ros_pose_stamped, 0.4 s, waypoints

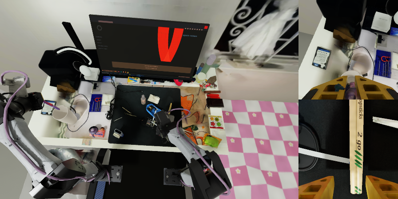R 238 -109 28, 20 0 -98, -22 -97 -5, 35. L 289 463 331, 68 20 -71, 27 -96 -1, 8. Camera 46 -19 901, 41 1 -91, 5 -100 2
right_pose: {position: {x: 0.2384, y: -0.1091, z: 0.0283}, orientation: {x: -0.989, y: 0.113, z: -0.100, w: 0.012}}
right_gripper: {position: 0.0347}
left_pose: {position: {x: 0.2888, y: 0.4633, z: 0.3312}, orientation: {x: -0.916, y: -0.124, z: -0.378, w: 0.056}}
left_gripper: {position: 0.0076}

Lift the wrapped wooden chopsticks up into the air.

right_pose: {position: {x: 0.2357, y: -0.1108, z: 0.0186}, orientation: {x: -0.990, y: 0.113, z: -0.083, w: 0.001}}
right_gripper: {position: 0.0284}
left_pose: {position: {x: 0.2946, y: 0.4658, z: 0.3081}, orientation: {x: -0.917, y: -0.110, z: -0.377, w: 0.072}}
left_gripper: {position: 0.0000}
